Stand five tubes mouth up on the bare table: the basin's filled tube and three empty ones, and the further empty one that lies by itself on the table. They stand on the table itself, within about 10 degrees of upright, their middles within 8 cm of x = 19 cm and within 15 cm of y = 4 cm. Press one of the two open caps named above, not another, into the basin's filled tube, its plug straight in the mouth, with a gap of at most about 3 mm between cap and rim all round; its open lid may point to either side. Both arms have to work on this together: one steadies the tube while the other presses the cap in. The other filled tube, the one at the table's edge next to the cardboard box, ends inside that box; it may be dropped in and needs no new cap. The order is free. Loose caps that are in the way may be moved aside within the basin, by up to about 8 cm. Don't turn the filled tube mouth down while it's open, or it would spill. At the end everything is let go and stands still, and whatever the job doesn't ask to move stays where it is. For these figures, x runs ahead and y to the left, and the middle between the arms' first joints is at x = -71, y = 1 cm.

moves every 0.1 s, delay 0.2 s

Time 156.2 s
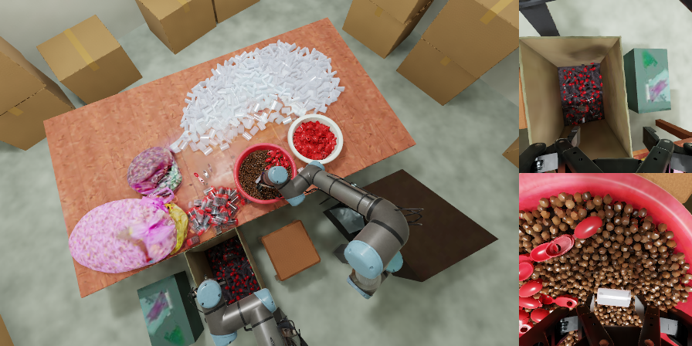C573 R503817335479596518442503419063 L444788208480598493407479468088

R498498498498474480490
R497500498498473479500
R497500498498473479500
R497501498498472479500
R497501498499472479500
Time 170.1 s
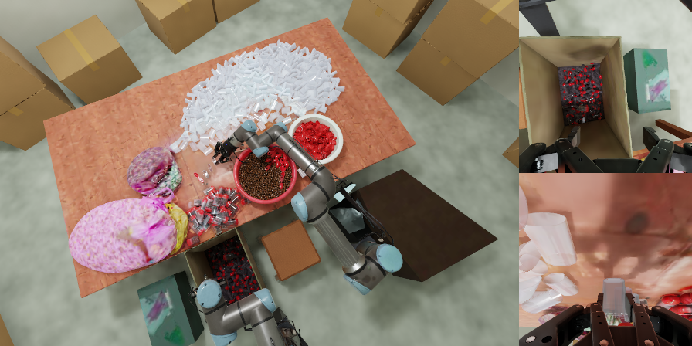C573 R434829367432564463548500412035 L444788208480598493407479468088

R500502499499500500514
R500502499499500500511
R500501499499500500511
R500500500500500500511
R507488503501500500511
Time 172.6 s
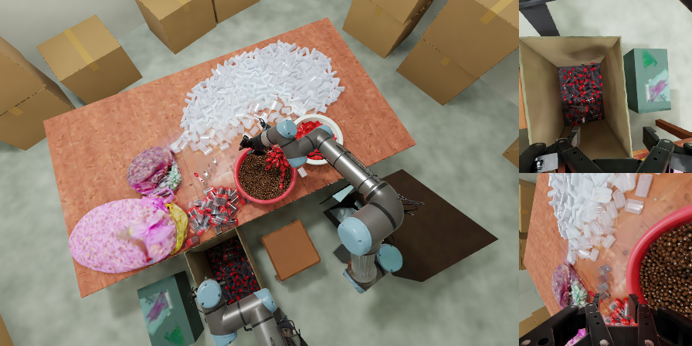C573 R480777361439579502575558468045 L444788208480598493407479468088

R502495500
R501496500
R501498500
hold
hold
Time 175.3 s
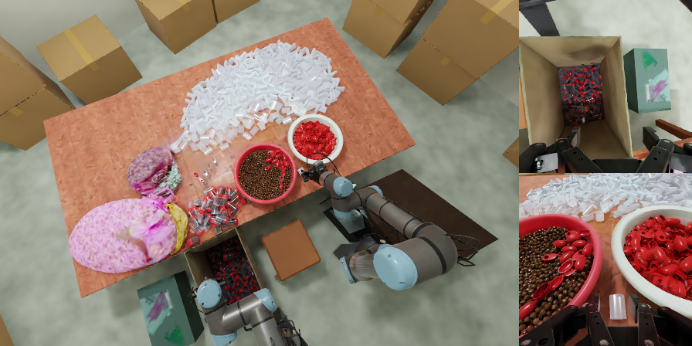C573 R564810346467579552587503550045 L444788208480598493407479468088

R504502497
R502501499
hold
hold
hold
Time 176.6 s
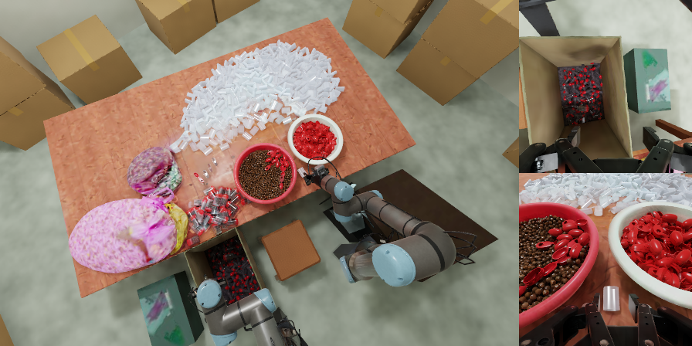C573 R566814345469579553586500551045 L444788208480598493407479468088

R498525504
R498524504
R498523504
R498519503
R498518503
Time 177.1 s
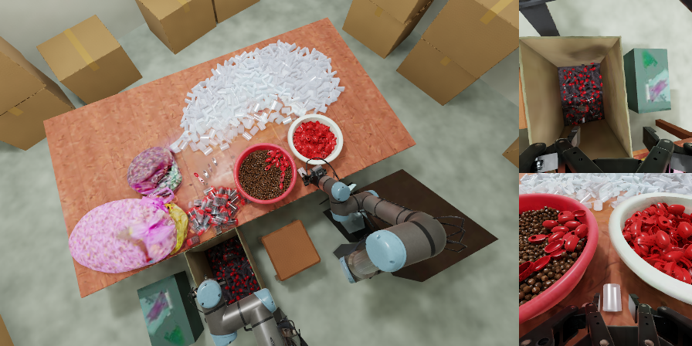C573 R565821347469579553586500551045 L444788208480598493407479468088

R498516503
R498515503
R498514503
R499513503
R499512503
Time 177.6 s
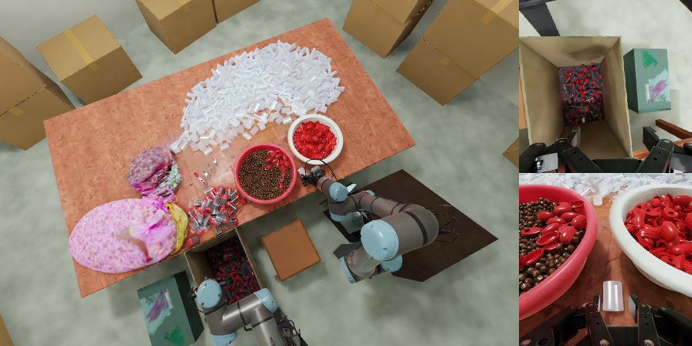C573 R564827347469579553586500551045 L444788208480598493407479468088

R499511503
R499510503
R499509503
R499507502
R499506502
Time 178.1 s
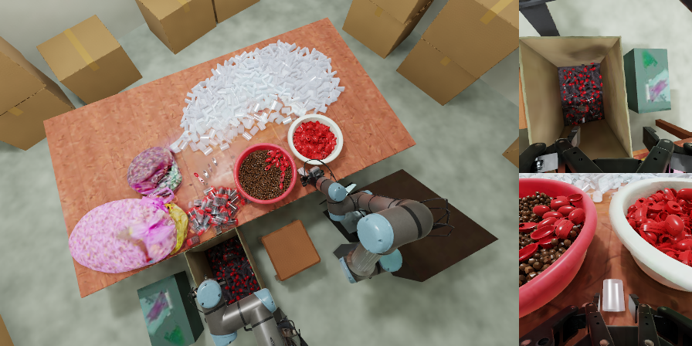C573 R564830348469579553586500551045 L444788208480598493407479468088

R499506502
R499506502
R499506502
R499505502
R499505502
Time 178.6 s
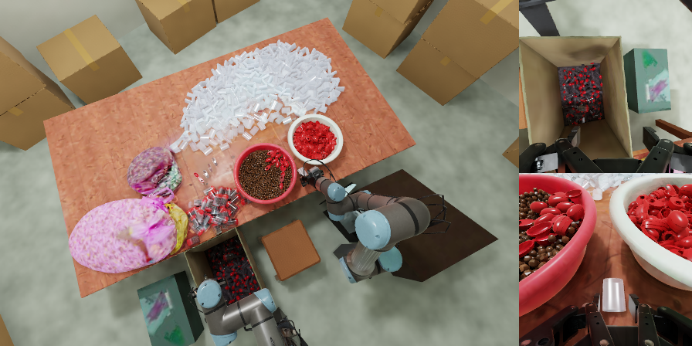C573 R564832348469579553586500551045 L444788208480598493407479468088

R500504501
R500504501
R500504501
R500504501
R500504501
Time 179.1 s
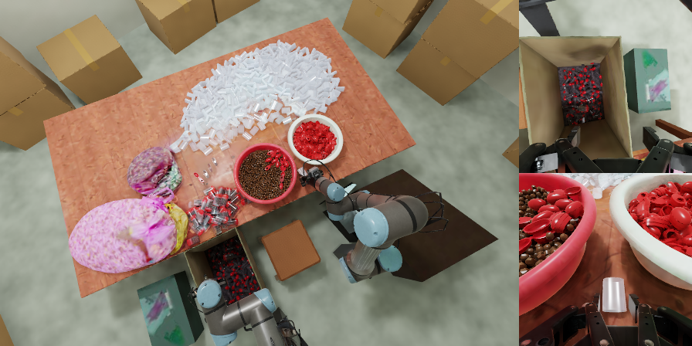C573 R563834349469579553586500551045 L444788208480598493407479468088

R499504501
R499504502
R499504502
R499504502
R500503501
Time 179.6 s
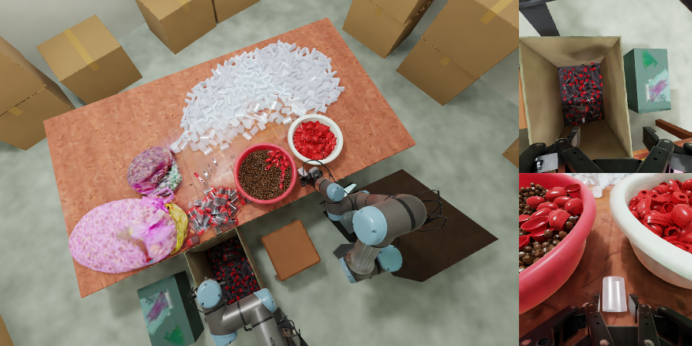C573 R563835349469579553586500551045 L444788208480598493407479468088

R500502501
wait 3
R500501501
R500502501
R499502501
R499502501
hold
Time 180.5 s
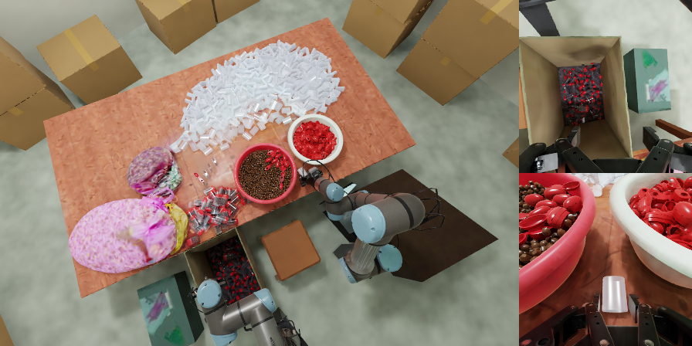C573 R563836349469579553586500551045 L444788208480598493407479468088

R500501500500499500466
R500500500500499500466
R500500500500499500466
hold
R500500500500500500475
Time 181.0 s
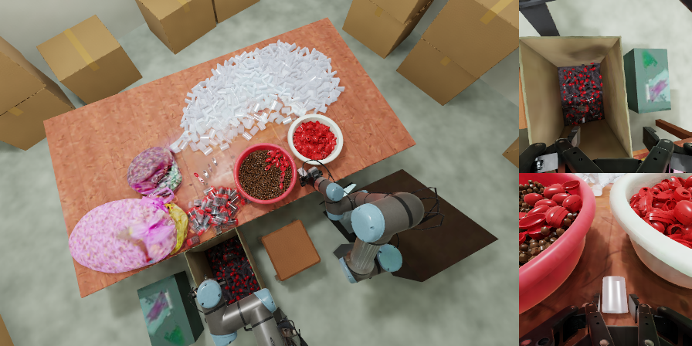C573 R563836349469579553586500551037 L444788208480598493407479468088

R500500500500500500477
R500500500500500500477
R500500500500500500477
R503488494
R506477489
R509458482
R512442478
R513430475
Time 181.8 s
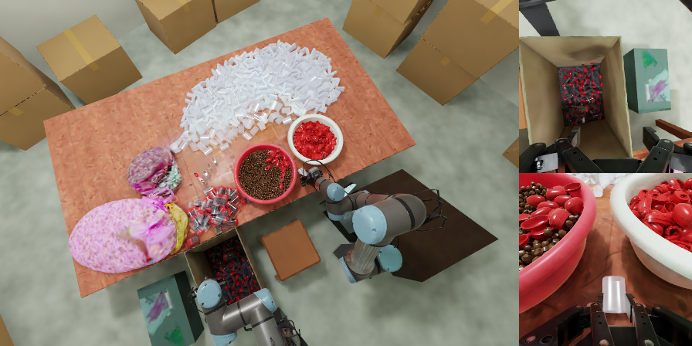C573 R564834348469579553586500551035 L444788208480598493407479468088

R512422474499501501490
R503422481496502503490
R494424489493504506490
R477430504489507510490
R463436517485510513490
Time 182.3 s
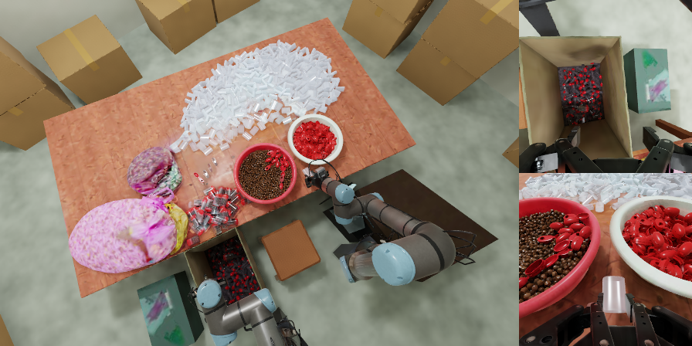C573 R566814342468579552586501551035 L444788208480598493407479468088

R451441527482512516490
R443444534479513517490
R439446538478514518490
R436448540477514519490
R435449540477514519490
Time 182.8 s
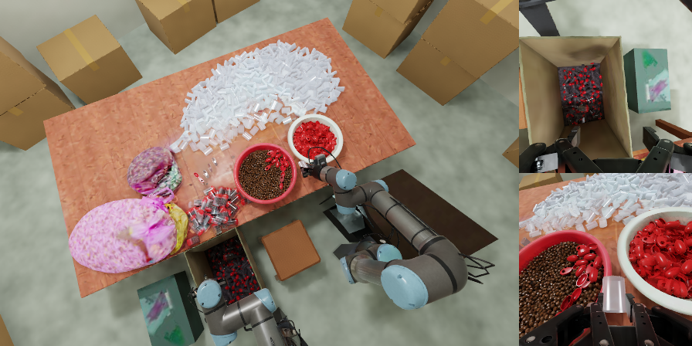C573 R556795347462582543589520540035 L444788208480598493407479468088

R435449541477514519490
R450462531482511515490
R466474521487508510490
R480485512493504506490
R490492506496502503490
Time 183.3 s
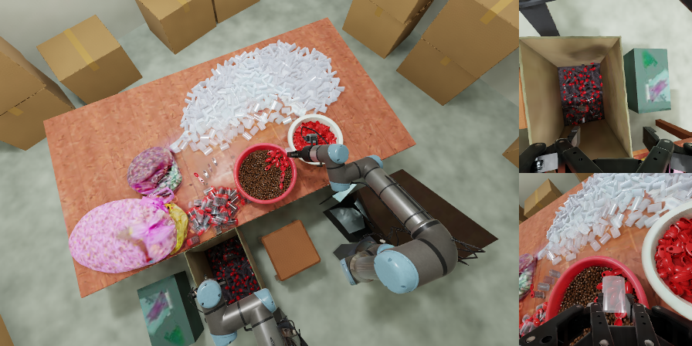C573 R536780360451582530587546519035 L444788208480598493407479468088

R495496502
R497498501
hold
hold
hold
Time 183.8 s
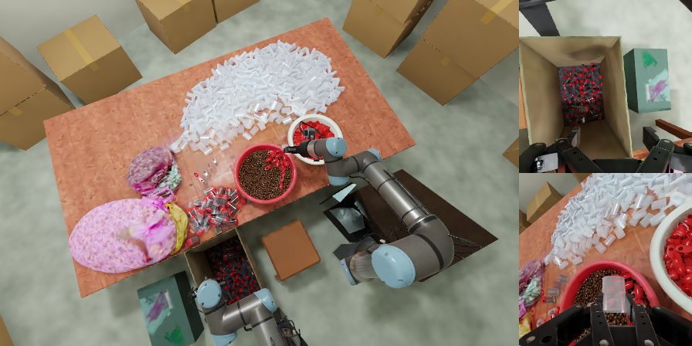C573 R534778361449581528586549515035 L444788208480598493407479468088

R498501501
R491501506497502501490
R480501513494504503490
R466501522489507506490
R451503529483509508490
R437507536478512510490
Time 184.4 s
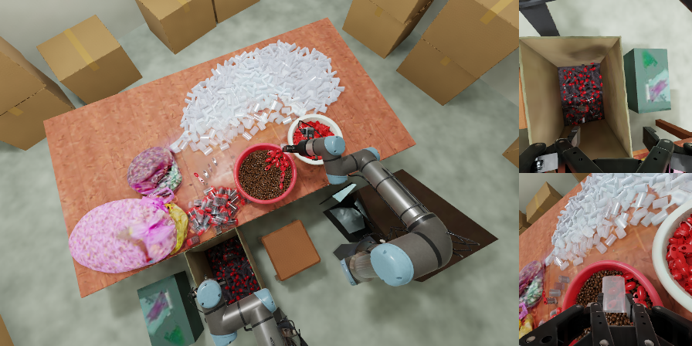C573 R531778363448581526585551512035 L444788208480598493407479468088

R424512541473514512490
R412518543469516512490
R402525542465518512490
R395533539461520511490
R391542534458521510490
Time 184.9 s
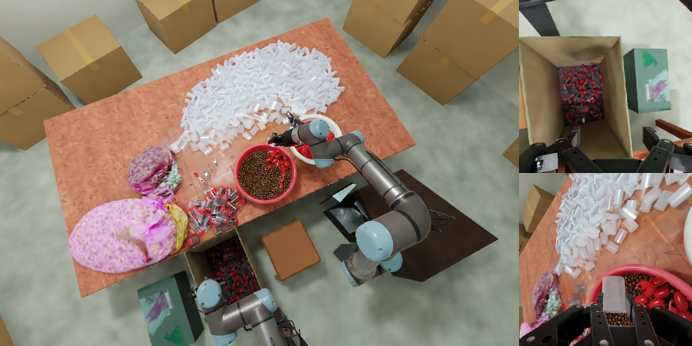C573 R509781375441580513579560486035 L444788208480598493407479468088

R389550527456521508490
R390557519455521507490
R393563509455521504490
R399567500455520502490
R407569492456519500490
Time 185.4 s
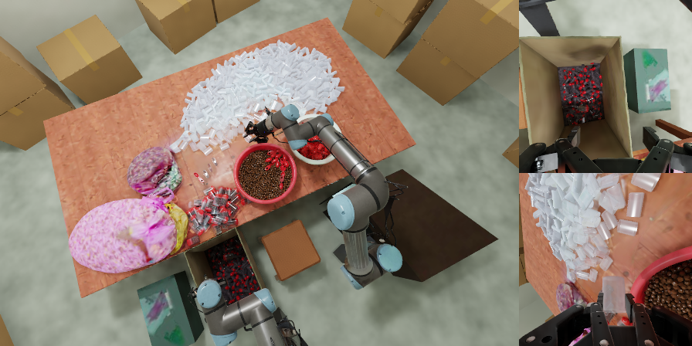C573 R480792384434575494567554449035 L444788208480598493407479468088

R416569484458517499490
R426566479461516498490
R437561476465514497490
R449554476470511496490
R461544478475509496490
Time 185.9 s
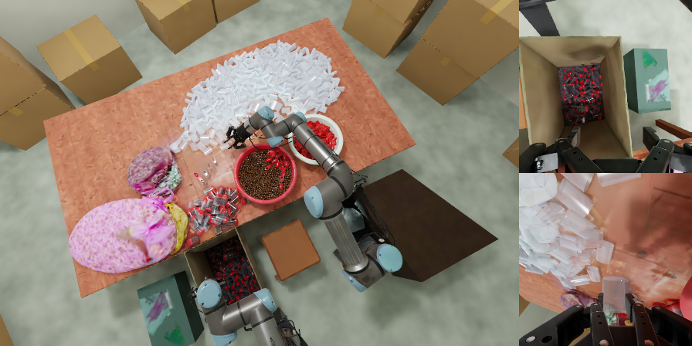C573 R452812383431567475553524419035 L444788208480598493407479468088

R473533483482506497490
R483521488488504498490
R491513493493502499490
R495507497497501499490
R498504499
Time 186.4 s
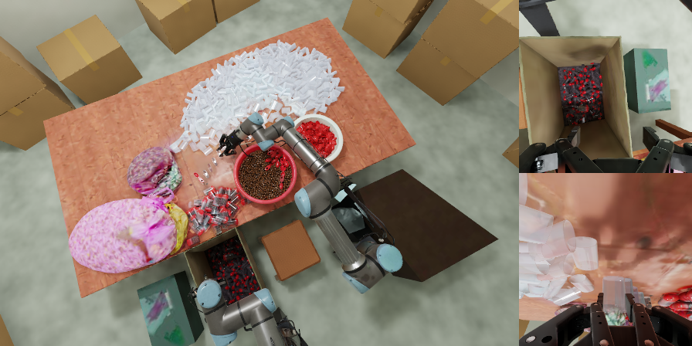C573 R441824377430562465546502411035 L444788208480598493407479468088

R499502500
hold
hold
hold
hold
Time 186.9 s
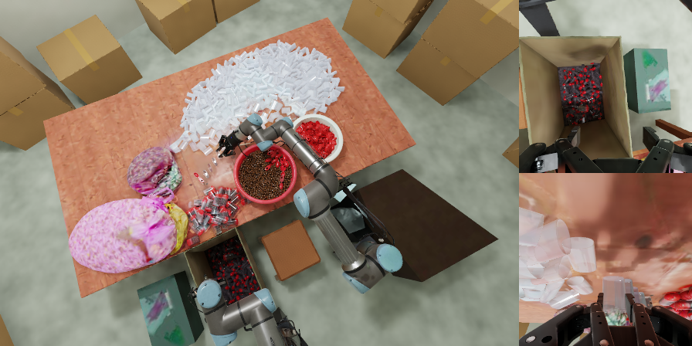C573 R440825376430562464545500411035 L444788208480598493407479468088

R501501500
R501502500
R500503500
R500503500
R500503500
R500504500
R500505500
R500505500
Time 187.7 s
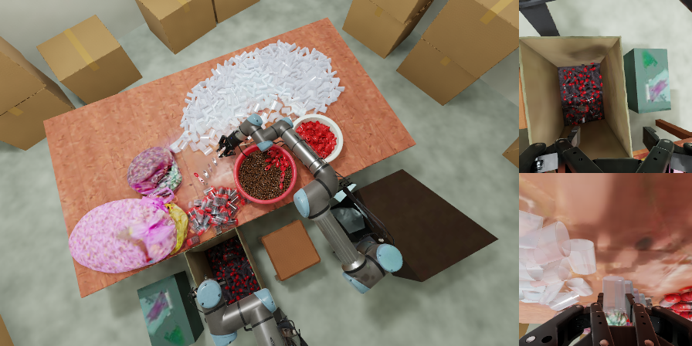C573 R440826376430562464545500411035 L444788208480598493407479468088

R500505500
R500505500
R500505500
R500505500
R500504500
